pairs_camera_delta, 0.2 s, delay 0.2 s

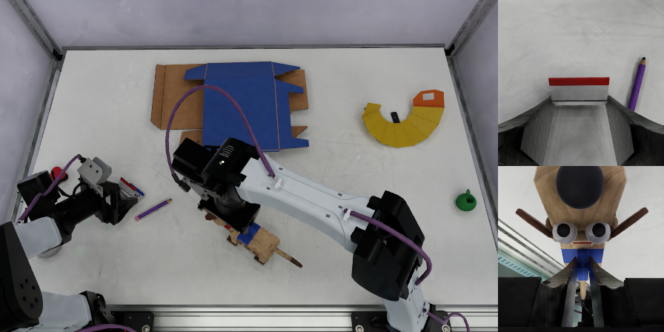R -10 121 776, -5 42 91, 56 -74 37, 12. L -294 64 901, 60 -42 68, 77 53 -36, 55. Camera 869, -1 -42 -91

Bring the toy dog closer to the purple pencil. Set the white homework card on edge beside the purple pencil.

R: position x=+2 y=+4 z=+17 rotation rx=+1.1 ry=+1.8 rz=-0.4 grip=-12 | L: position x=-11 y=-29 z=-1 rotation rx=+12.3 ry=+3.3 rz=-1.0 grip=-11
